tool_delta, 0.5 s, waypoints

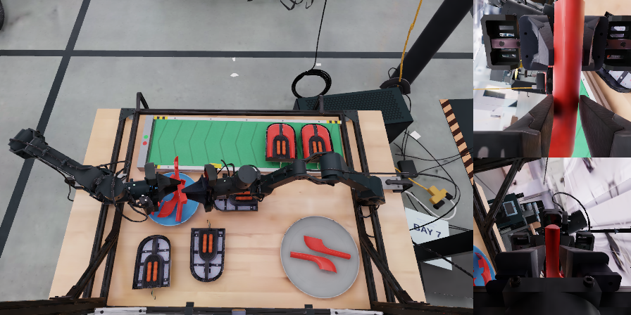R -158 840 259, -95 -22 -24, 14 -94 32, 19. L -187 845 289, 95 23 22, -15 94 -31, 19. Camera 1034, 0 91 41, 100 0 0

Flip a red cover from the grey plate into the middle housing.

R499500500500500500513 L500500500500500500495
